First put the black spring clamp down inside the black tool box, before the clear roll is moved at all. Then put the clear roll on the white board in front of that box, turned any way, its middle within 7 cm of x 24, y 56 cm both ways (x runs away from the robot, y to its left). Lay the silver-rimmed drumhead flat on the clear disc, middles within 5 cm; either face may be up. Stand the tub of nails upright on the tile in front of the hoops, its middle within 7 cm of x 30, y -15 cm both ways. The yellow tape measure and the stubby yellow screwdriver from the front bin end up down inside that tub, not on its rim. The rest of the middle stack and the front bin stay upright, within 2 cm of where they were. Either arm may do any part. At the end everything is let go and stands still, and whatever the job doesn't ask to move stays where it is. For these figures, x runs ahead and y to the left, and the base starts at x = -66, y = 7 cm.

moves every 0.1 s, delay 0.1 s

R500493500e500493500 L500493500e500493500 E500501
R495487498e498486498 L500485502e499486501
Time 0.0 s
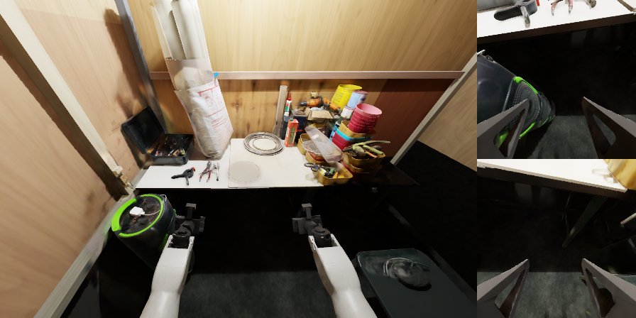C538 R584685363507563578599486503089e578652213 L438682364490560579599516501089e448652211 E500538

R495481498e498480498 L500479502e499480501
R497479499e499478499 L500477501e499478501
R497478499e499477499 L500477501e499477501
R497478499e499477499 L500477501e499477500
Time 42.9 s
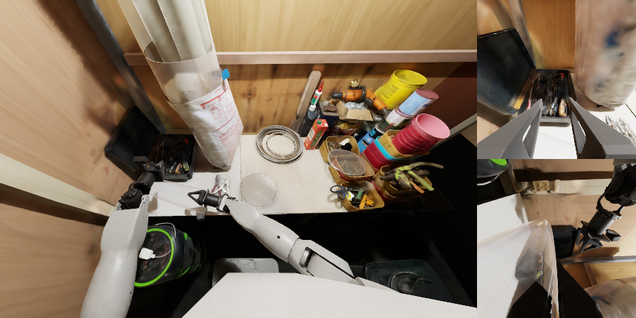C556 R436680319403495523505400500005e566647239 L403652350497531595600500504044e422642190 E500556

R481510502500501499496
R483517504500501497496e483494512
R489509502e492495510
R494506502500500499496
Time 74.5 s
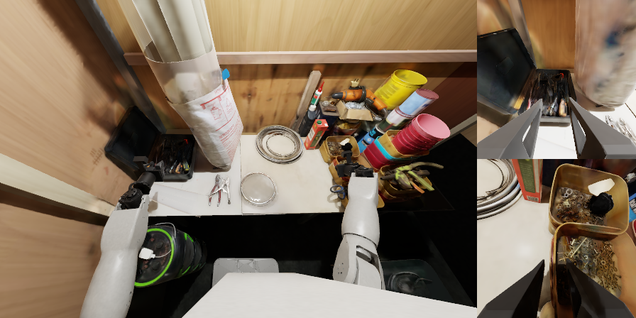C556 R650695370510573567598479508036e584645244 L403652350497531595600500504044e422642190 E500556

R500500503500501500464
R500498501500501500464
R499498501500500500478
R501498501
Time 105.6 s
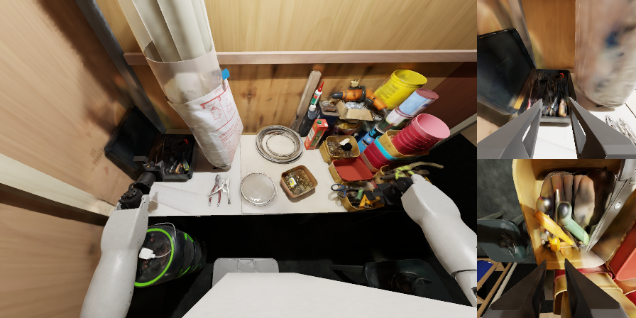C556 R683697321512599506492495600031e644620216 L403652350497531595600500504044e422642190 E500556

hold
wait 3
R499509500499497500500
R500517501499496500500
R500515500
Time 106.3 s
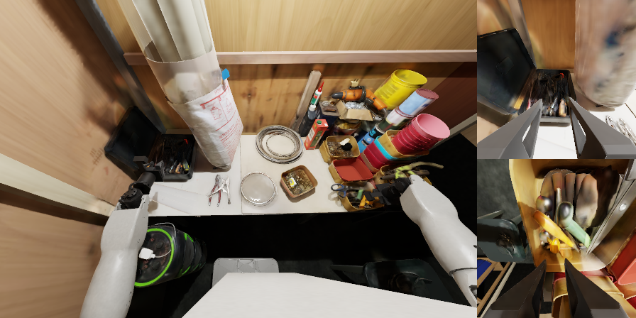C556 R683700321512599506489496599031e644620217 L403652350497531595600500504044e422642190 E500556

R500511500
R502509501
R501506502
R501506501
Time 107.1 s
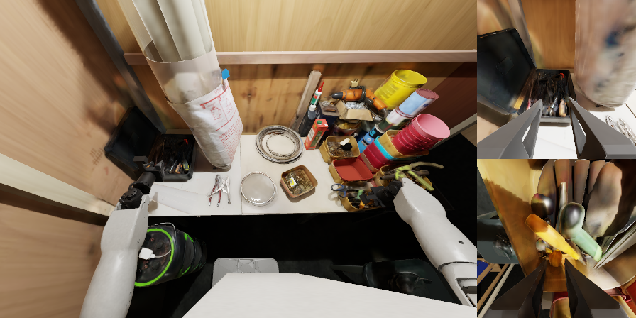C556 R684708321512599505488496599031e642622221 L403652350497531595600500504044e422642190 E500556

R501502501
R500503500
R500502500
R500502500
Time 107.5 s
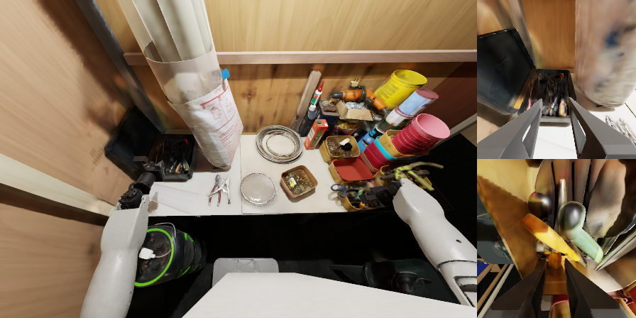C556 R684709321512599505488496599031e641622221 L403652350497531595600500504044e422642190 E500556

R500501500
R500501501
R500501500500499500469
R500499500500499500469
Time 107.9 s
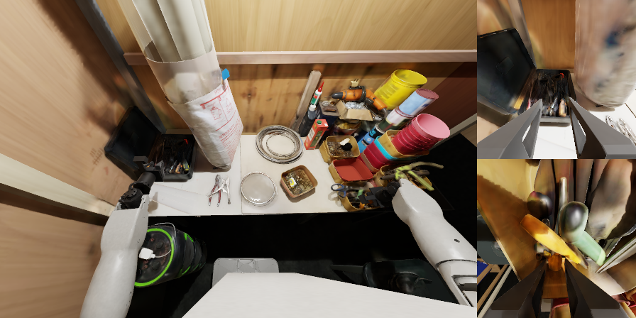C556 R684710321512599505488496599031e641623222 L403652350497531595600500504044e422642190 E500556

R500498500500500500478
R501499500500500500478
R501499499500500500478
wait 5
R502496500
R504493500
R504488499
R503484498
R501474499
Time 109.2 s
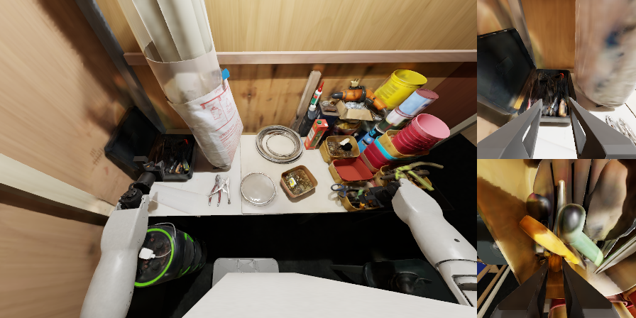C556 R684710322511599506487496599022e641623222 L403652350497531595600500504044e422642190 E500556

R500468497
R495463496
R491460496
R495474496
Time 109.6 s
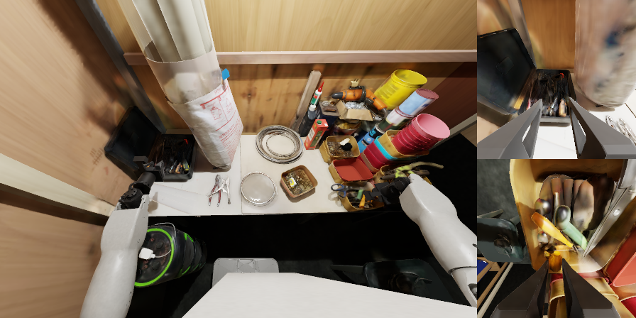C556 R682696322511599506487495599022e644620218 L403652350497531595600500504044e422642190 E500556

R500490497
R502500497
R501501497
R500499498
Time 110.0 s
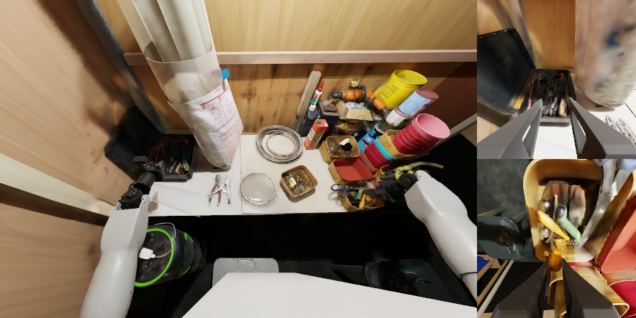C556 R682691322512599507486495599022e646618215 L403652350497531595600500504044e422642190 E500556

R500499498
hold
hold
hold
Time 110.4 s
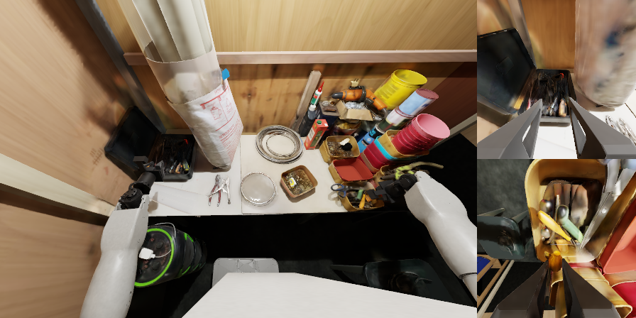C556 R682691321512599506486495599022e646618215 L403652350497531595600500504044e422642190 E500556

hold
R486494501
R471489502
R461486503
R473491503
R476493503
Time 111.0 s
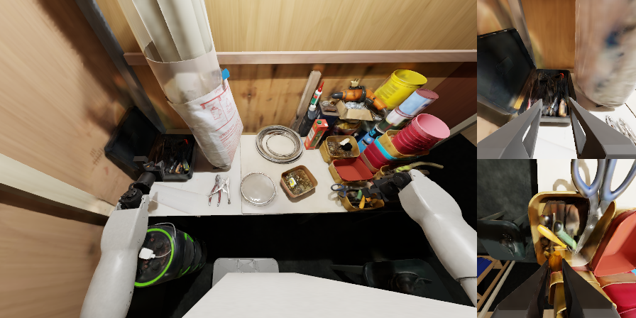C556 R671688322512599506486495599022e645619213 L403652350497531595600500504044e422642190 E500556

R471491505
R463490506
R472493507
R474496508501499501490e499499503
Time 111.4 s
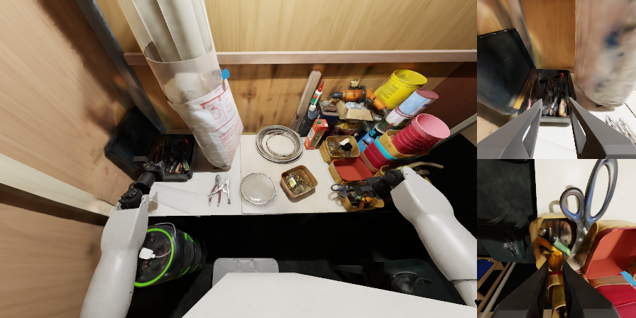C556 R661685323512599506487495599022e643621212 L403652350497531595600500504044e422642190 E500556

R471495512503500501490e499500504
R466493515504499501490
R476491514503499501490
R477494515503500502490
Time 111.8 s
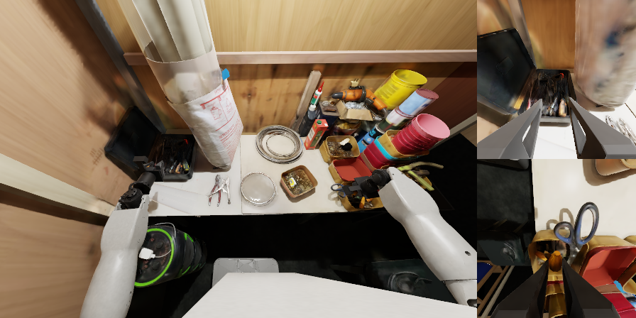C556 R649686325510599508486494599022e641623213 L403652350497531595600500504044e422642190 E500556

R472496517504500502490
R464499518504500502490
R472499512e495502508
R474497514503499502490e497501510
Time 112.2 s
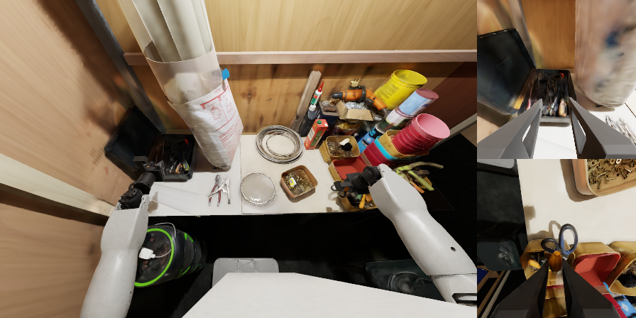C556 R641686330509599511488490599022e638626215 L403652350497531595600500504044e422642190 E500556

R474495517503499501490
R470493522504500501490
R477492518504500501490
R472496515503499502490
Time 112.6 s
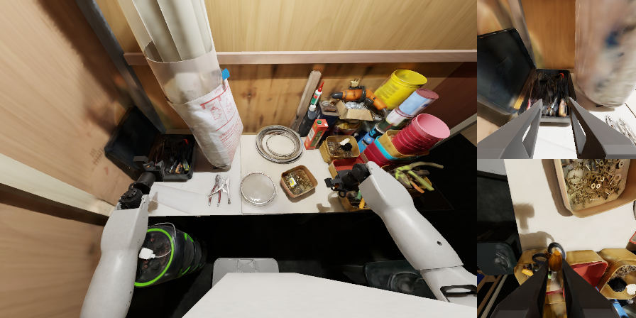C556 R629686336507599514487487598022e635628219 L403652350497531595600500504044e422642190 E500556

R470498515503499502490
R464498518504499502490
R473496515503500502490
R474495516503500502490e492502512
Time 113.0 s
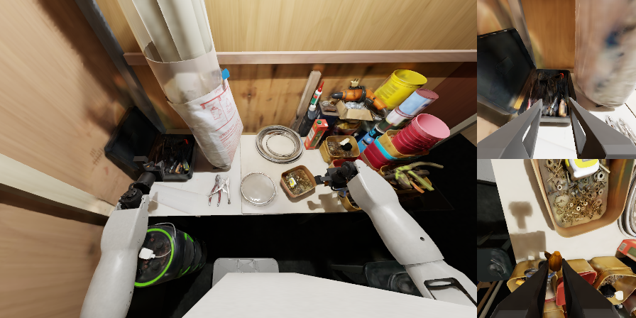C556 R618687340504598517487483598022e630631223 L403652350497531595600500504044e422642190 E500556

R472496517504500502490e491502513
R468495521504499502490
R478495515503499501490
R476502517503500502490
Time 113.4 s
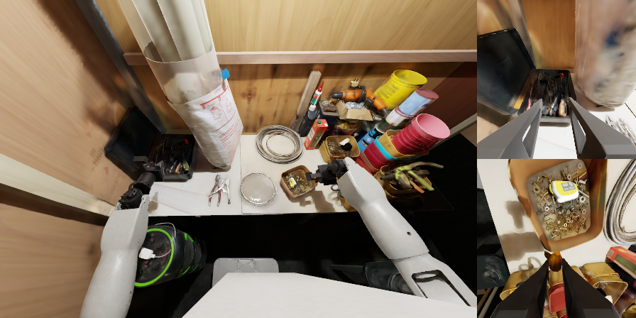C556 R607687345502598521487479597022e626633227 L403652350497531595600500504044e422642190 E500556

R475510517503500502490
R473513517503500502490
R478517517
R488521515
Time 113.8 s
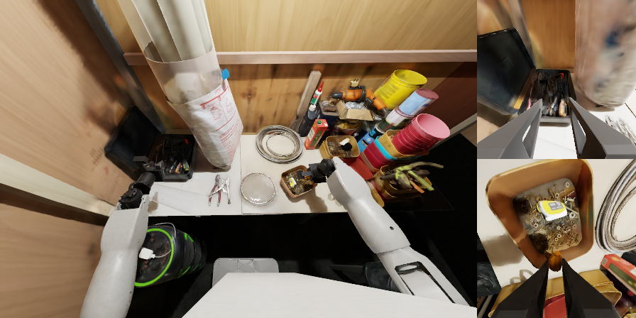C556 R598692350500597524487476596022e619636231 L403652350497531595600500504044e422642190 E500556

R496520513
R498511507
R498508506
R499507507
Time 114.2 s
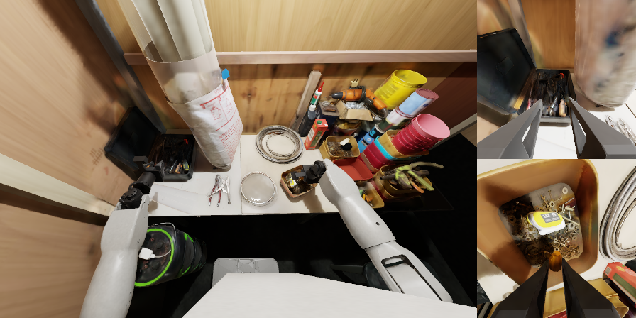C556 R595700353499597524488476596022e614638233 L403652350497531595600500504044e422642190 E500556

R500507508
R500507505
R498506504
R498504505
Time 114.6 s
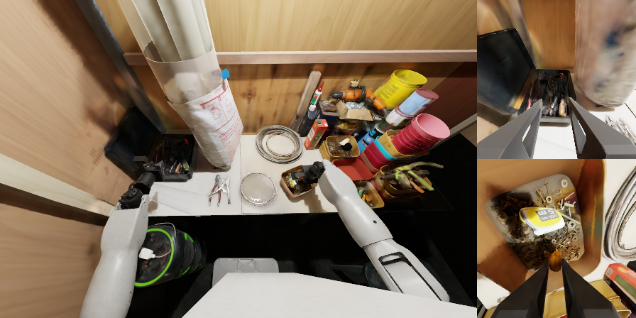C556 R596704355500597525488475596022e614638235 L403652350497531595600500504044e422642190 E500556

R499503506
R499503506
R499503505
R498501503
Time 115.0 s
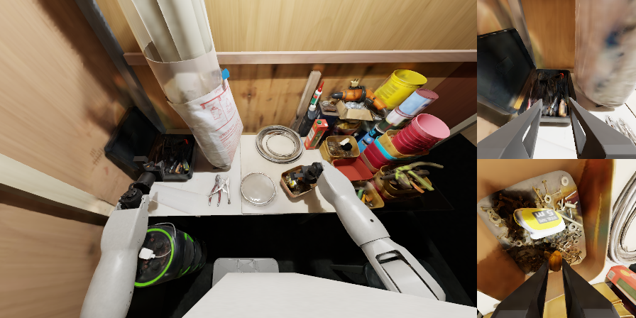C556 R596707356500597525488475596022e613639236 L403652350497531595600500504044e422642190 E500556

R498498503
R499496503
R499496503
R499496503
R499497503
R499497502
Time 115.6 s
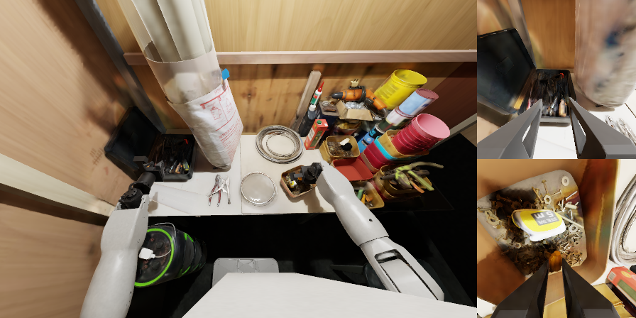C556 R596707356499597525488475596022e612639236 L403652350497531595600500504044e422642190 E500556

R500497502
hold
hold
R500499500500500500521
R500499500500500500521
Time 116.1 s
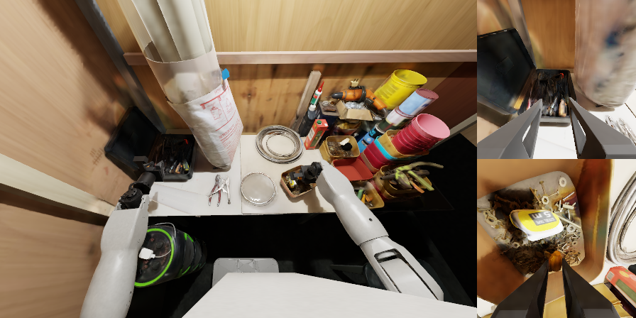C556 R596707357499597525488475596022e612639236 L403652350497531595600500504044e422642190 E500556

R500499500500500500519
hold
hold
hold
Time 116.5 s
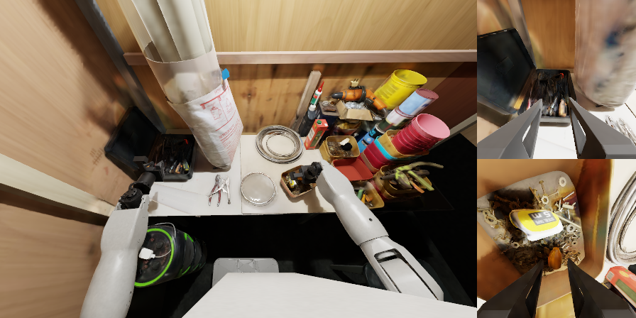C556 R596707357499597525488475596041e612639236 L403652350497531595600500504044e422642190 E500556

hold
R500482495
R500466491
R500456488
R507457487
R512462478
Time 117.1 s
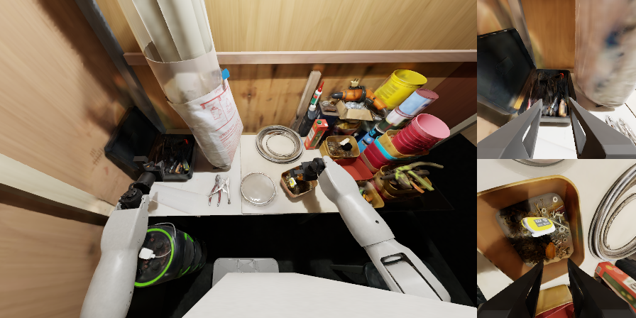C556 R593693356498596527486473595041e615638234 L403652350497531595600500504044e422642190 E500556

R511466470
R515471462
R517473458
R520476455e534481461
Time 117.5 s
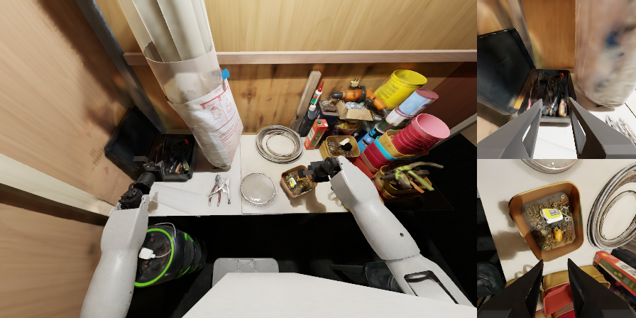C556 R597680345498596527487473595041e624635225 L403652350497531595600500504044e422642190 E500556

R519477453e535477461
R514487469
R508496486
R501502496
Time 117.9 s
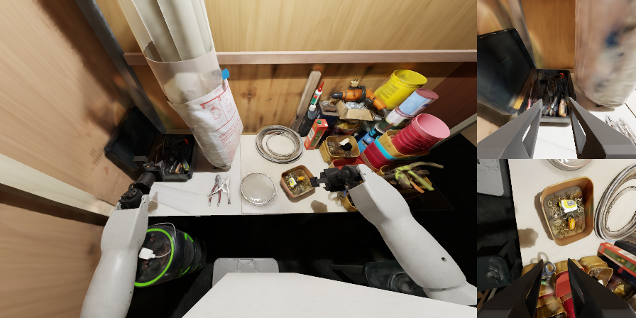C556 R604672331500596527487473595041e634629213 L403652350497531595600500504044e422642190 E500556

R497500498
R499500498
hold
hold
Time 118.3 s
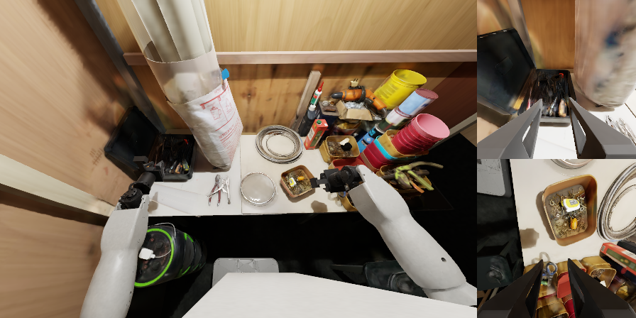C556 R604673331500597526487474596041e634629213 L403652350497531595600500504044e422642190 E500556

R500498500
R500498500
hold
hold
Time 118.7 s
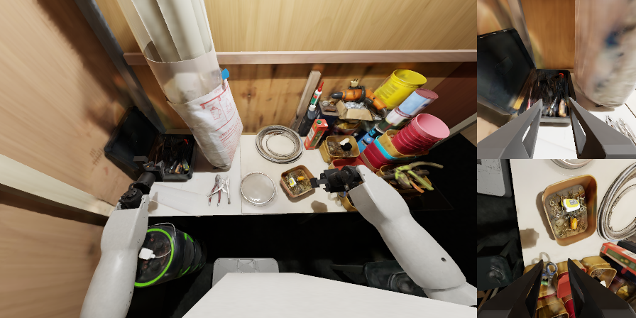C556 R604673331500597526487474596041e634629213 L403652350497531595600500504044e422642190 E500556

hold
hold
hold
hold
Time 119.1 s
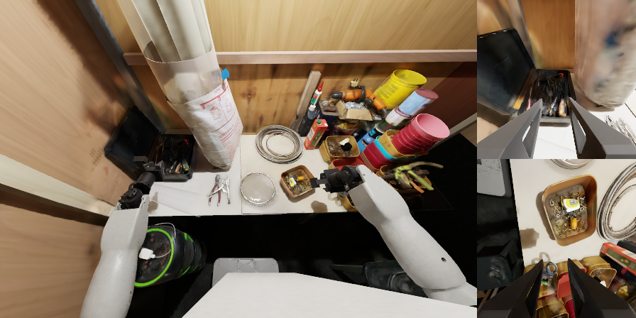C556 R604673331500597526487474596041e634629213 L403652350497531595600500504044e422642190 E500556

hold
hold
hold
hold
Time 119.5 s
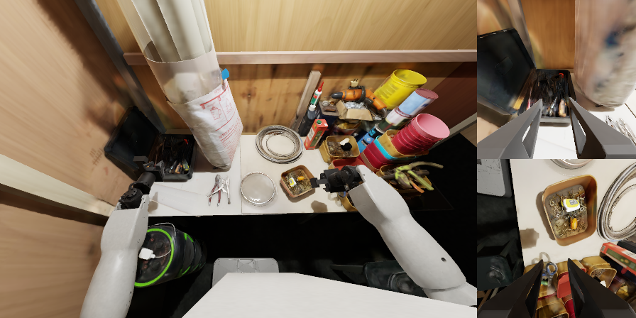C556 R604673331500597526487474596041e634629213 L403652350497531595600500504044e422642190 E500556

done
